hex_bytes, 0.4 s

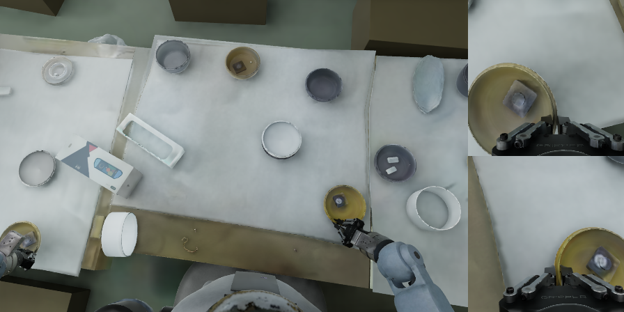R 286 1111 119, -29 85 43, 49 -26 83, 8. L -713 1063 14, -22 97 13, 83 25 -49, 8. Camera 1132, -5 95 31, 100 5 0

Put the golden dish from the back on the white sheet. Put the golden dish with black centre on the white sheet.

8A485D6D6800800800FFF80380980F7F9805800FFF
